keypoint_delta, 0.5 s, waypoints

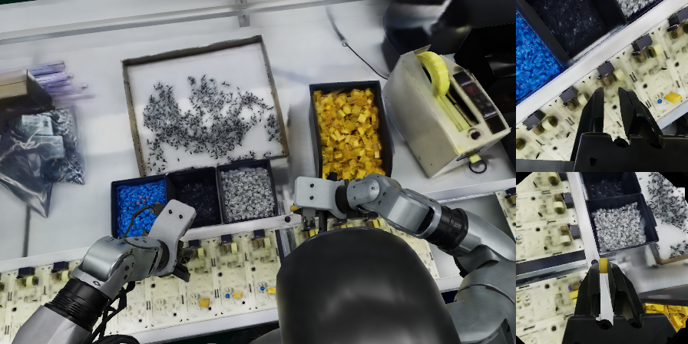R 78 673 199, -64 76 9, 8 -5 100, 8. L -134 688 117, 25 94 21, 89 -14 -44, 17. Camera 798, 0 93 37, 100 0 0

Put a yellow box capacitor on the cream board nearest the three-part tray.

R385514430486480457475482441 L435509578427508541433498500
